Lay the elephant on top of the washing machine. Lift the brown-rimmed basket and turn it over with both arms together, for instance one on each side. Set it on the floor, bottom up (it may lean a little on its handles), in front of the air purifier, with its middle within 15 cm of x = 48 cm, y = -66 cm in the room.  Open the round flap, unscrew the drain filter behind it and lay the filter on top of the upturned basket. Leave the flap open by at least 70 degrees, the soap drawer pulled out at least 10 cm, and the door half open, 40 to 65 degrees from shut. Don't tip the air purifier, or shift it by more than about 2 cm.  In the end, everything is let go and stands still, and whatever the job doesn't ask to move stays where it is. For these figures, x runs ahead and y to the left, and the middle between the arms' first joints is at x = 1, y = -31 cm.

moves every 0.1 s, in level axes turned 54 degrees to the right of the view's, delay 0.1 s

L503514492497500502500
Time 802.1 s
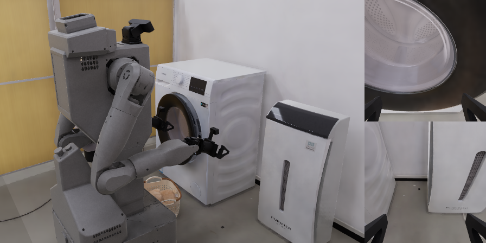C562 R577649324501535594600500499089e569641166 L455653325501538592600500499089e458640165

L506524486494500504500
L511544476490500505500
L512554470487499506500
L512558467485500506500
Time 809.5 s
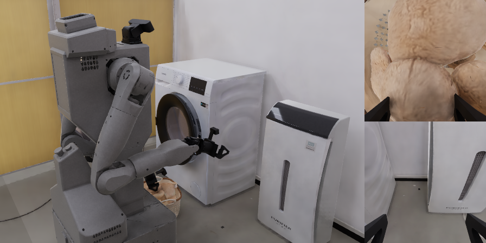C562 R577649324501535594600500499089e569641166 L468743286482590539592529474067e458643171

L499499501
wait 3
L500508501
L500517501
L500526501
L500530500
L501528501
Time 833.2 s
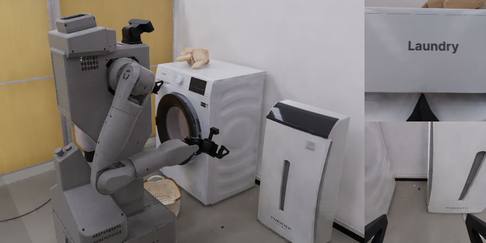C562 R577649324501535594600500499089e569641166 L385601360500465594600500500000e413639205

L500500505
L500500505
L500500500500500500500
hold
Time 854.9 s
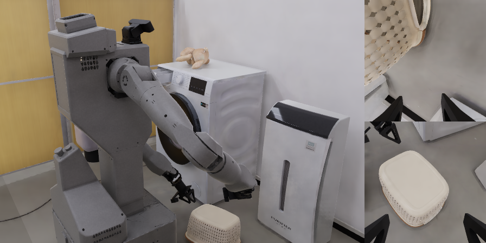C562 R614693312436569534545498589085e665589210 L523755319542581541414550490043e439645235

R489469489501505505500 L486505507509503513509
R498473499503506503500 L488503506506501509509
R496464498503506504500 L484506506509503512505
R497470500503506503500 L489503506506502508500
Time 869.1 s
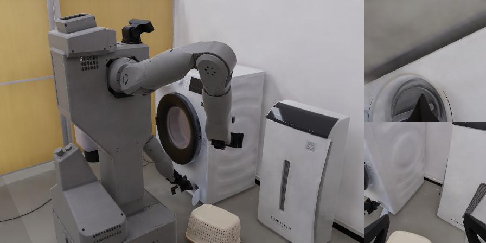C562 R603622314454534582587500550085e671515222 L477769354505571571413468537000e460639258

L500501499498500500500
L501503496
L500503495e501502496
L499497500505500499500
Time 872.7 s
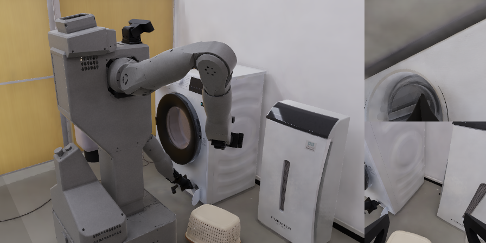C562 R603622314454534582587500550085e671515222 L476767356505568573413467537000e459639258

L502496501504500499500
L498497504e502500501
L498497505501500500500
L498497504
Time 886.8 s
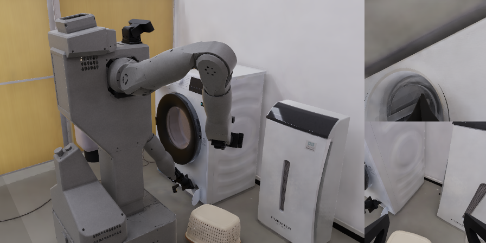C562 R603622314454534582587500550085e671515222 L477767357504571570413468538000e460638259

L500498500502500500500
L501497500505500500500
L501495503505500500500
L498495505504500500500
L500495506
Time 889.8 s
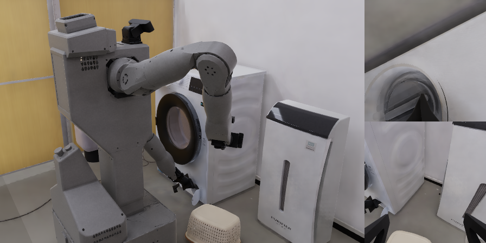C562 R603622314454534582587500550085e671515222 L477766358504570571413468537000e460638260

L500499502
L500499502
L500499502
L501498503
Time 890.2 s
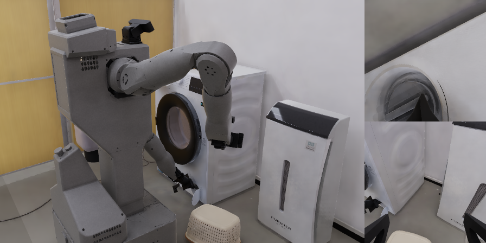C562 R603622314454534582587500550085e671515222 L477766358504570571413468537000e460638260

L501498502
L500499502
L500499503
L500499502
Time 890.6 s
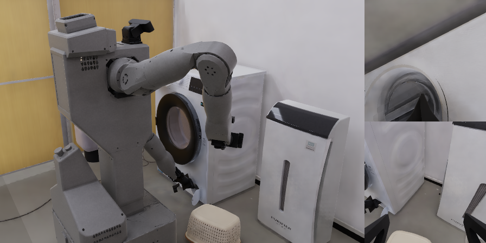C562 R603622314454534582587500550085e671515222 L477767358504571570413468537000e459638260

L501498502
L501498502
L501498502
L501498502
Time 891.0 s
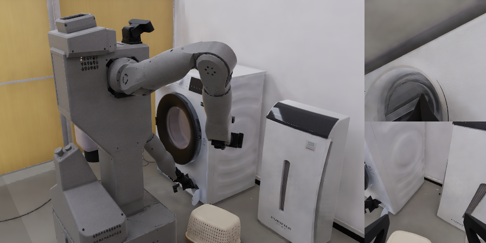C562 R603622314454534582587500550085e671515222 L477767358504571570413468537000e460638260

L501499502
L501499502
L500499501
L501498501
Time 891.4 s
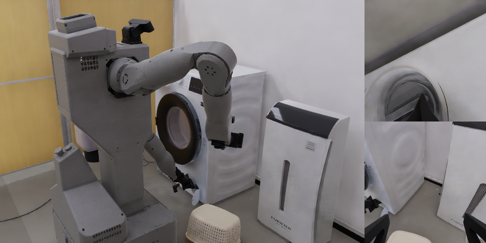C562 R603622314454534582587500550085e671515222 L477767358504571570413468538000e460638260

hold
hold
hold
hold
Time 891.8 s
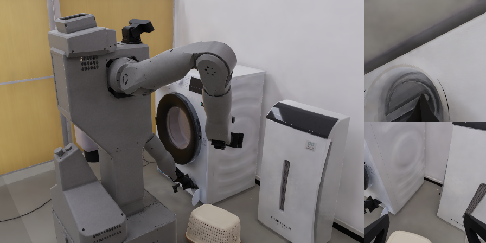C562 R603622314454534582587500550085e671515222 L477766358504571570413468537000e459638260

L500501500499500500500
L500502499
L499502499498500500500
L500503498497500500500
L499503498497500500500
L500503497497500500500
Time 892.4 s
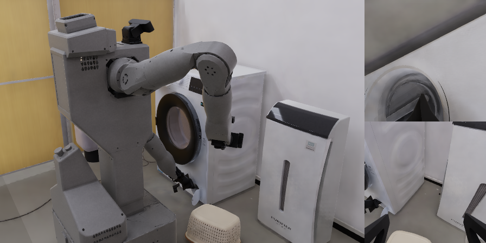C562 R603622314454534582587500550085e671515222 L477767358505572569413469539000e460637260

L500502497
L499502498
L500502498
L500502497
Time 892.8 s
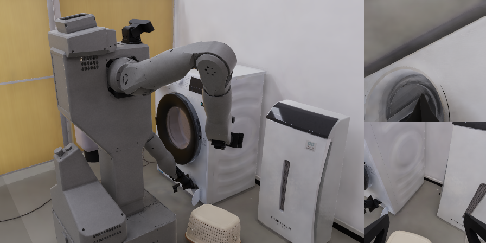C562 R603622314454534582587500550085e671515222 L477767358505573568413469539000e460637261

L500502497
L501502498
L500502498
L499501498
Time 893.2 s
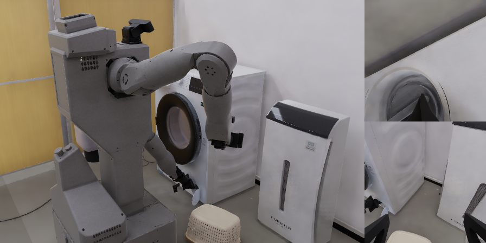C562 R603622314454534582587500550085e671515222 L477767358505574567413470539000e460637261

L500501498
hold
hold
hold
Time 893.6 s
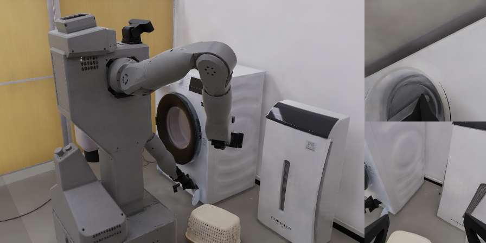C562 R603622314454534582587500550085e671515222 L477767357505574567413470539000e460637261

hold
hold
L501500501
L500500501499500500500
L501500501498500500500
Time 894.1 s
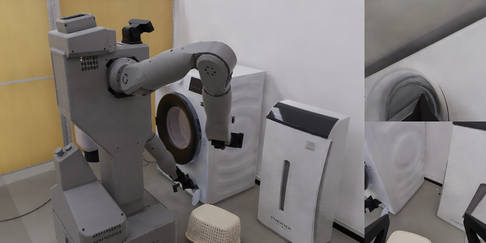C562 R603622314454534582587500550085e671515222 L477767357504574567413470539000e461637261

L501501501
L500500502498500500500
L500500501497499501500e500499502
L502500501
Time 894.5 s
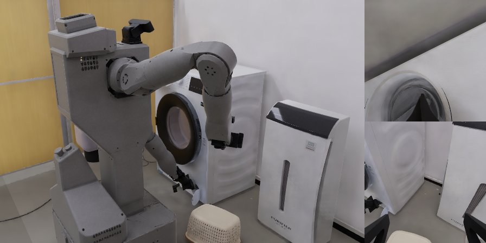C562 R603622314454534582587500550085e671515222 L477768357504576565413471540000e462637261

L498500501499500501500
L497500500
L498500501
L498500501
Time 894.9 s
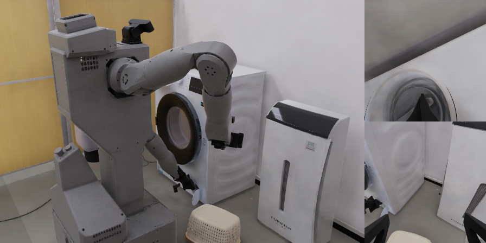C562 R603622314454534582587500550085e671515222 L478768357504577563412472539000e462637261

L498500501
hold
hold
L501500498502500499500
L501500496505500499500
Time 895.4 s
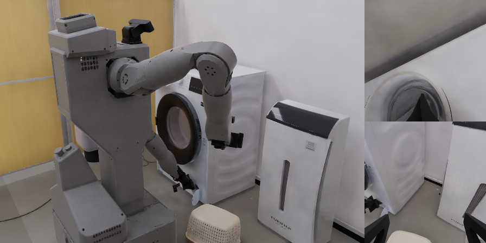C562 R603622314454534582587500550085e671515222 L477768357503577563413471539000e462637261

L501498498506501499500
L500497500506501500500
L499496504504500500500
L498496506
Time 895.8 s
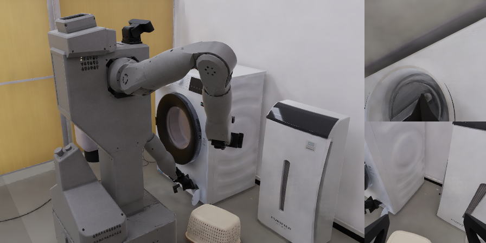C562 R603622314454534582587500550085e671515222 L478767357505572569413469538000e461638260

L498498505
L500499503498500500500
L500499502e498498503
L500499503498500500500
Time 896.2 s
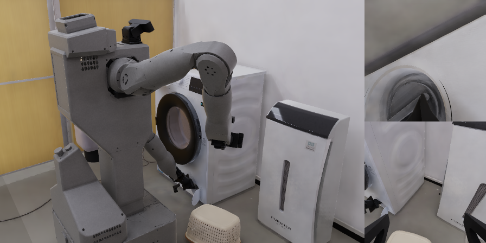C562 R603622314454534582587500550085e671515222 L478767358504573569413469538000e462638260

L497500502498499500500
L497500503498499500500
L498500502497499500500
L498500502497499500500
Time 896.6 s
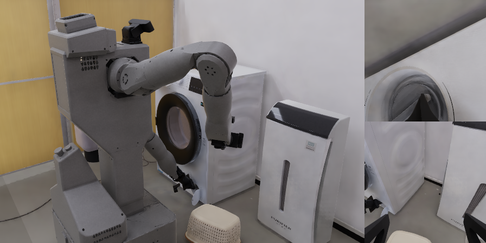C562 R603622314454534582587500550085e671515222 L478768357505575566413470540000e461637261

L499499503
L498498503
L498498503
L499498503
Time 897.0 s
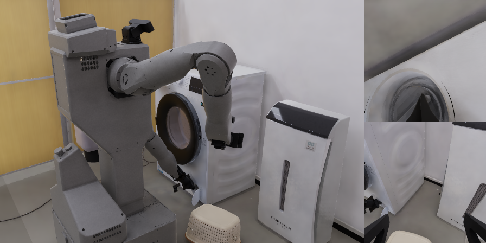C562 R603622314454534582587500550085e671515222 L478768357505577564413471541000e461637261

L498498503
L498498503
L499498503
L499498503
L501498501503500500500
L501498500506500500500
L503497500507500500500
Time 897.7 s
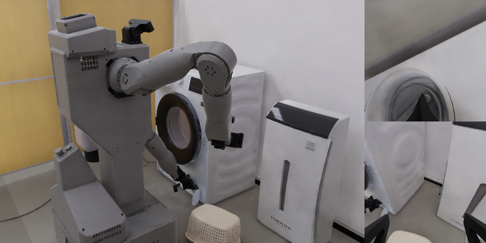C562 R603622314454534582587500550085e671515222 L478768357505575565413471540000e461637261

L504497500505499500500
L504498500
L503499501500501500500
L504500501498501500500
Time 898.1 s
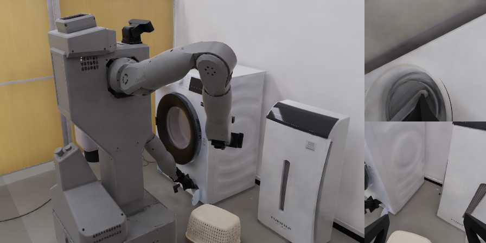C562 R603622314454534582587500550085e671515222 L478767358503572570412469537000e462638260

L503501501497501500500
L500500500500500500500
hold
L499496496
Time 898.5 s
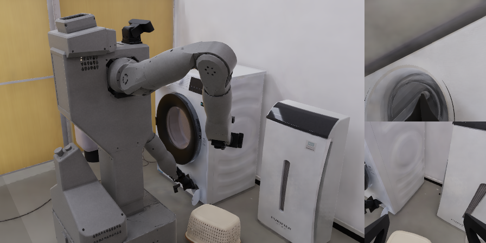C562 R603622314454534582587500550085e671515222 L478767358504573568413469538000e461638260

L500497496
L499499497e483499500
L494502497
L498501498
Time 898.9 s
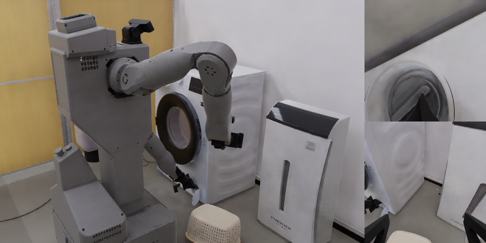C562 R603622314454534582587500550085e671515222 L478766357504572569413469537000e456637260

L500502498
L501502497
L500502497
L500501498
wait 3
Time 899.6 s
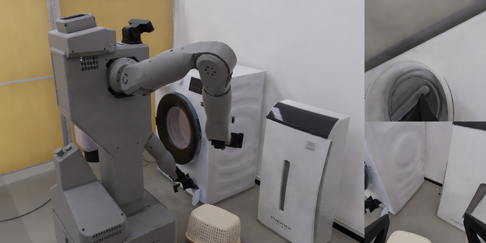C562 R603622314454534582587500550085e671515222 L478766357504572569413469537000e456637260

hold
L499503496499500500500
L500506491
L501505490498503502500
L501503491499507503500
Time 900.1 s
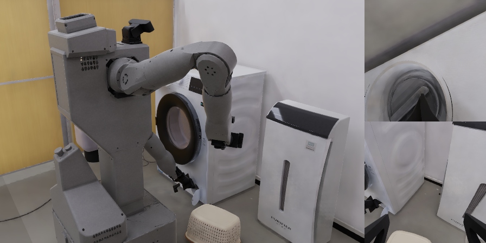C562 R603622314454534582587500550085e671515222 L478766357504572569413469538000e455637260

L505502493499510506500
L509500497500512507500
L515499499500512508500
L520497503501513507500
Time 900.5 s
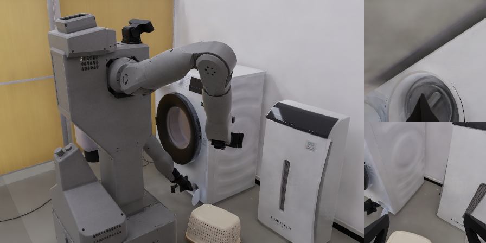C562 R603622314454534582587500550085e671515222 L480768352507574567422462550000e452637260

L521497504501511506500
L520498503500510505500
L512500503500507504500
L507499506500504502500
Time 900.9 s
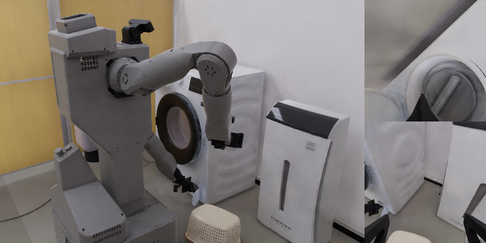C562 R603622314454534582587500550085e671515222 L487768353511574566434456560000e455637261

L502497508
L503495509
L502494509501501500500
L501495509
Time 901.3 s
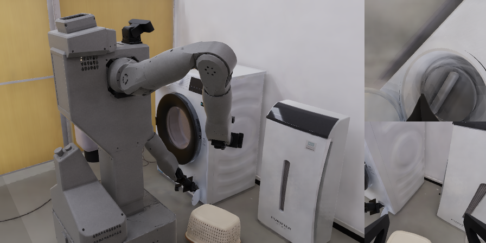C562 R603622314454534582587500550085e671515222 L487767355511574566435455562000e458636262

L501496507
L502496506501500500500
L502497504
L503498503
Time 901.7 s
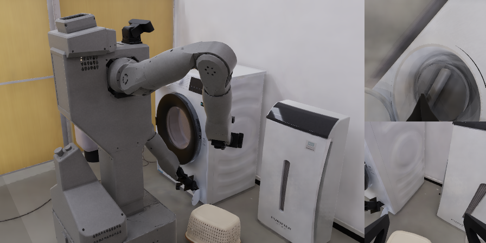C562 R603622314454534582587500550085e671515222 L487766357511574567436454561000e458636263

L503498502
L503498502
L501498502
L502498502
L502498502
L501499502
L500499502
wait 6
L501501498
L501504494
L502506492
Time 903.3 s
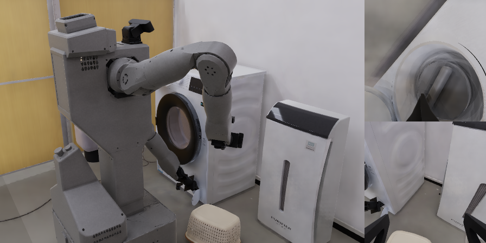C562 R603622314454534582587500550085e671515222 L488766357511574567436454561000e459636263

L504509491
L504508492498500500500
L503505494
L500503496
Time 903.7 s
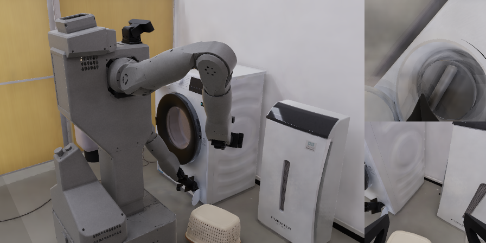C562 R603622314454534582587500550085e671515222 L490766357512573568436454561000e464637262

L496502499
L495501501
L495500501
L495500502
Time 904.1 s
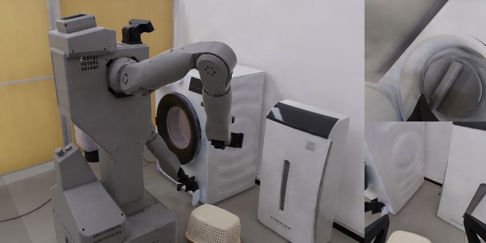C562 R603622314454534582587500550085e671515222 L490766357513573567436455562000e464636262

L496499503
L495499502
L496499502
L496499502
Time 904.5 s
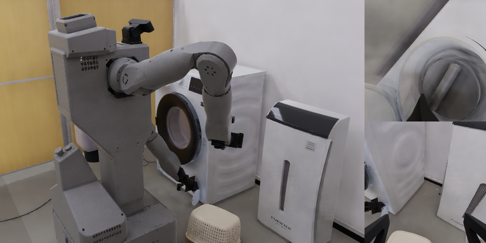C562 R603622314454534582587500550085e671515222 L490766357512574566436455563000e463636262

L497499502
L496499502
L498499502
L499499502
L499499502
L497499502
L497499502
L497499502
L498500500
L498502498
L496502497
L493502498
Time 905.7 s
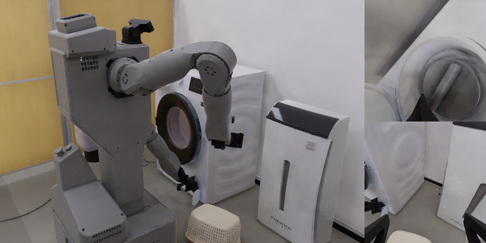C562 R603622314454534582587500550085e671515222 L490766358512574566436455562000e463636262

L494501499
L496501500
L495500501
L496499503500500501500
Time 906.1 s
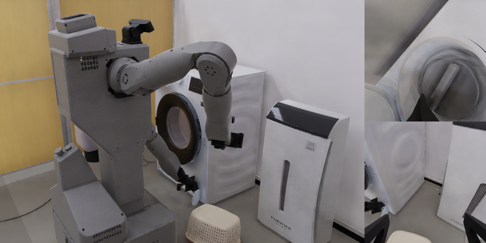C562 R603622314454534582587500550085e671515222 L489766358513574566436455562000e463636262

L496499503
L496499502
L496499502
L496499502
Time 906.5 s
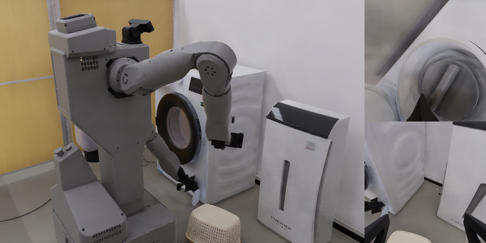C562 R603622314454534582587500550085e671515222 L489766358513574566436455563000e463636262

L496499502
L497499502
L497499502
L497499502
L497498503
L497497504502499501500
L497496505
L497496506503499500500
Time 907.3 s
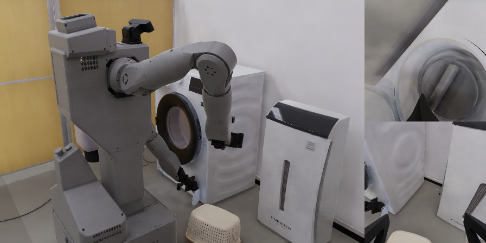C562 R603622314454534582587500550085e671515222 L489766358512574566436455562000e463636262

L497495505504500499500
L497495505505500499500
L496495505505500499500
L496495505504499500500
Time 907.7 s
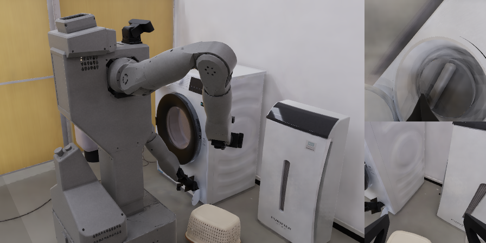C562 R603622314454534582587500550085e671515222 L489765358513571569436453561000e462637262

L496495505504499500500
L496495505505499500500
L495494505505499500500
L495494505505499500500
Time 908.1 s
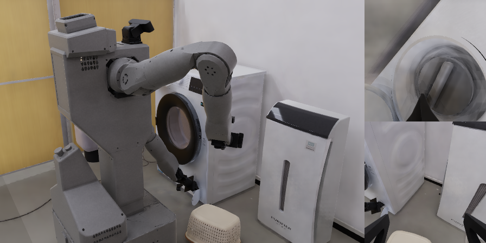C562 R603622314454534582587500550085e671515222 L489765358513569571436451559000e462637261

L495495505505499500500
L495495504505499500500
L495496504503499500500e497500500
L496496504
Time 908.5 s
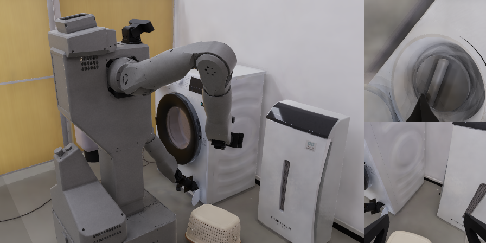C562 R603622314454534582587500550085e671515222 L488764358514565574436449557000e462637260

L495497505
L495497505
L496497504
L495497504
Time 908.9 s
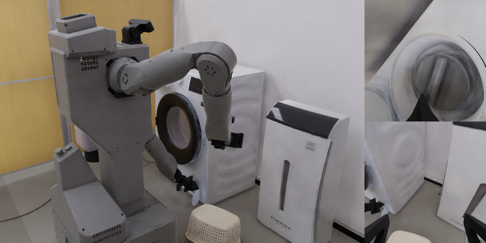C562 R603622314454534582587500550085e671515222 L488764358514565574436449557000e461637261

L495497505
L496498504
L496498504
L496497504
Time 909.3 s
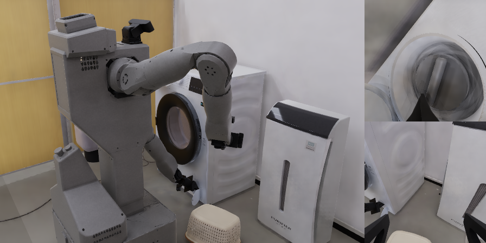C562 R603622314454534582587500550085e671515222 L488764358514565574436449557000e461637261

L496497504
L496498504
L496498504
L496497504
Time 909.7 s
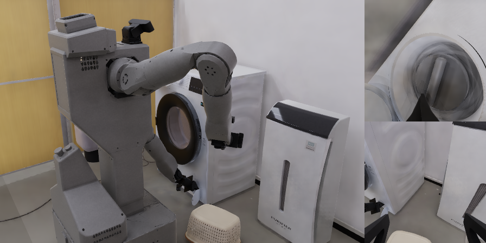C562 R603622314454534582587500550085e671515222 L488764358514565574436449557000e461637261

L496497504
L496498504
L496498504
L496498504
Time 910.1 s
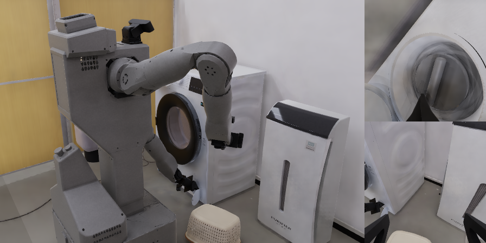C562 R603622314454534582587500550085e671515222 L488764358514565574436449557000e461637261

L496498504
L496498504
L496497504
L496497504
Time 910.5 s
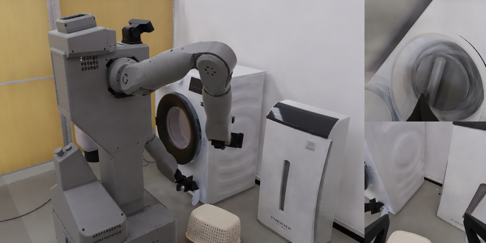C562 R603622314454534582587500550085e671515222 L489764358514565575436449557000e462637260

L496498504
L496498504
L496498504
L496497504
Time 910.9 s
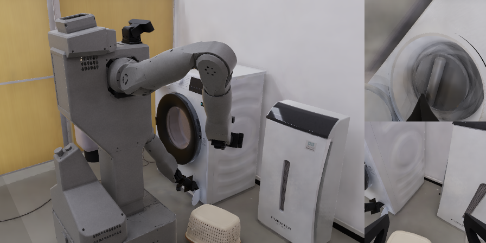C562 R603622314454534582587500550085e671515222 L489764358514565575436449557000e462637260

L496498504
L495498504
L496498504
L496498504
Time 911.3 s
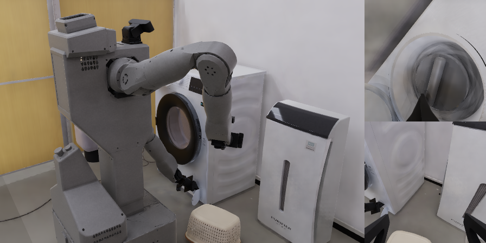C562 R603622314454534582587500550085e671515222 L489764358514565575436449557000e462637260

L495497504
L496497504
L495498504
L496498504
